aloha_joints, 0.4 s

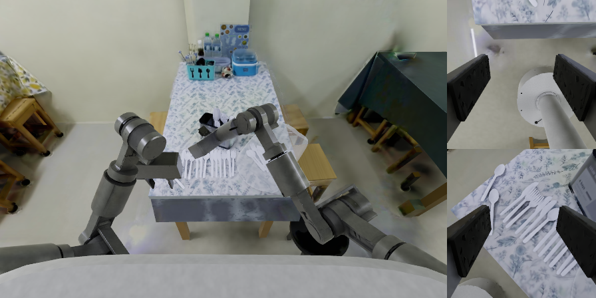R joints 147 -108 -112 -59 20 79 -12, 602 90 237, 44 46 -77, 71 -70 -1, 57. L joints -112 -106 131 -112 3 134 -42, 447 211 211, 13 0 -99, 0 -100 0, 57. Torso joints 333. Base. Head 0 49. Camera 61 2 842, 66 0 -75, 0 -100 0
[-1.958, -1.856, 2.291, -1.963, 0.059, 2.344, -0.724, 0.60, 2.570, -1.877, -1.960, -1.032, 0.355, 1.373, -0.216, 0.61, 0.333, 0.000, 0.000, 0.000, 0.000, 0.848]

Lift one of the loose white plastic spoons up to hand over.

[-1.958, -1.856, 2.290, -1.963, 0.059, 2.344, -0.724, 0.60, 2.569, -1.877, -1.960, -1.032, 0.355, 1.373, -0.217, 0.61, 0.333, 0.018, -0.008, 0.000, 0.000, 0.847]
